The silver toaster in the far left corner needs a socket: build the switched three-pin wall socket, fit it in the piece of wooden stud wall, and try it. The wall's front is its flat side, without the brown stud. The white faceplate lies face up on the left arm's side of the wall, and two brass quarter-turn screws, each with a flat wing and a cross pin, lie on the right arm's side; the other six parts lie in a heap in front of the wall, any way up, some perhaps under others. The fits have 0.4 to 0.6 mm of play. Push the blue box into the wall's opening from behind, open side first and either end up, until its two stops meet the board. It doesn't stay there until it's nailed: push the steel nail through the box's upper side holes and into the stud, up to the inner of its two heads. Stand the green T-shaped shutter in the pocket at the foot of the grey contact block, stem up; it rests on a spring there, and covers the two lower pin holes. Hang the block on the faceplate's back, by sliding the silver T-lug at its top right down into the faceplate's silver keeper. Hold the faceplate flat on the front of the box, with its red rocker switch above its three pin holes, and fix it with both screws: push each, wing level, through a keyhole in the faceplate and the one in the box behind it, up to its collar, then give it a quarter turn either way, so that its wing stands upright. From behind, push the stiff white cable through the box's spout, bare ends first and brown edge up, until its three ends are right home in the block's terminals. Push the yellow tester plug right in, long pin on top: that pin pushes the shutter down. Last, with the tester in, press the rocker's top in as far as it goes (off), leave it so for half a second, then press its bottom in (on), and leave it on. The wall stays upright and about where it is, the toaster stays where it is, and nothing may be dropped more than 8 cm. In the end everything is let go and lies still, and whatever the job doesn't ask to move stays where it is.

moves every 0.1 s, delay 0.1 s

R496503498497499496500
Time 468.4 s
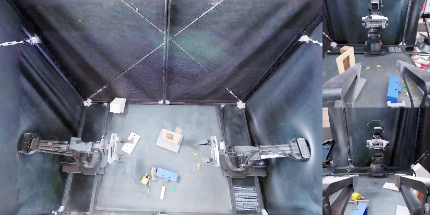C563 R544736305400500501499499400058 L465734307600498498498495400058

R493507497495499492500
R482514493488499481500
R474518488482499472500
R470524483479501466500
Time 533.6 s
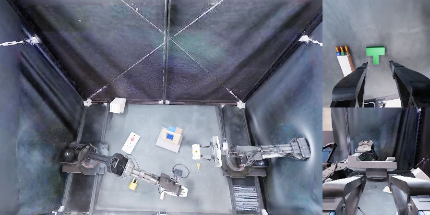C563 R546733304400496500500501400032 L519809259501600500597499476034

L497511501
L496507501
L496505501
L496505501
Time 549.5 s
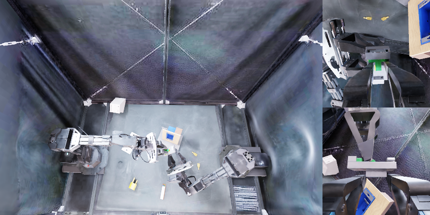C563 R515745308458473586423560481032 L509743306566575500485514598026

L501498496500501499509
L500499495
L500499497
L500499497
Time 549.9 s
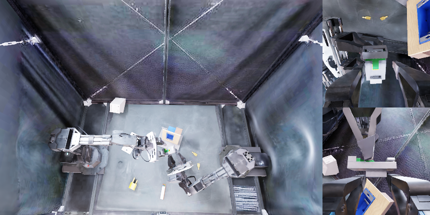C563 R515745308458473586422560481032 L509743307566575500485514598044

L498497497
L495495498
R501500500504505500490 L486484499
R501500500507509500490 L478474500
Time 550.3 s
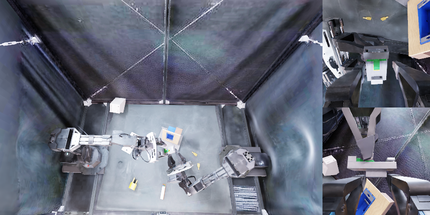C563 R515745308458472586422560482032 L508743306566575500485514598044

R502502500510512500490 L469481506490484501500
R502502501511514499490 L464495511479468503500
R501503502507510499490 L464512514474458504513
R500502502504505499490 L466520515473456504513
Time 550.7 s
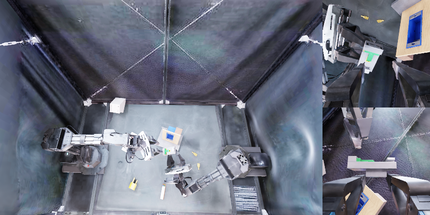C563 R516744308469463587420561497032 L499738309565576503461529587047

R499502501 L467526515474455504508
R499503500 L467528516474455503500
R499503501 L467530515475454503500
R500502501 L468531516476453503500
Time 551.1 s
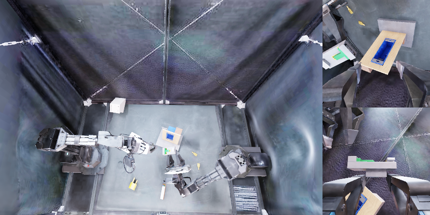C563 R516744308471461587420561500032 L488746313558581512422551537057

R500502501 L469533515477453504500
R500502501 L469533514477453503500
L469533514478452502500
L469533515479451502500
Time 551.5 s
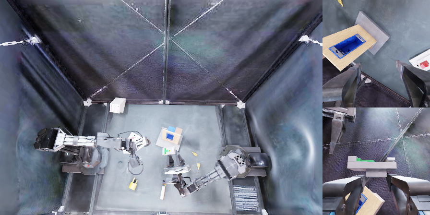C563 R516745308471461587421561501032 L478756317547587517419550470057

L469534517481450502500
L469534517481449502500
L469533515483449502500
L468534515483449503500
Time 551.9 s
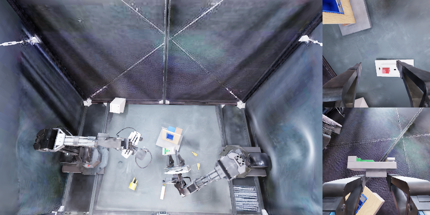C563 R516745308471461587421561501032 L470766321536591520449537422057

L468535514484449503500
L468535514485448503500
L469536512485447503500
L469535511486448504500
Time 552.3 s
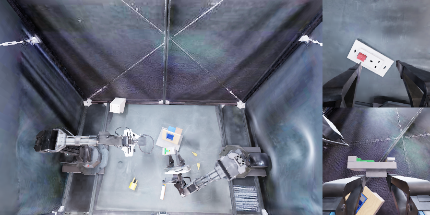C563 R516745308471461587421561501032 L459777325521596518516515402057

L470535511487447503500
L471534510488447503500
L475536508490455503500
L478538508492462503500
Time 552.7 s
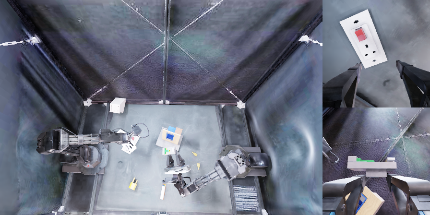C563 R516745308471461587421561501032 L451788328510599512573501431057

L485535505495478503500
L490530505498490503500
L493519502500497502500
L493510502
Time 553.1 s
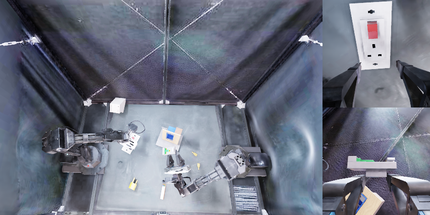C563 R516745308471461587421561501032 L448798329507599509588498452057

L493506502
L493505502
L493505502
L492505502
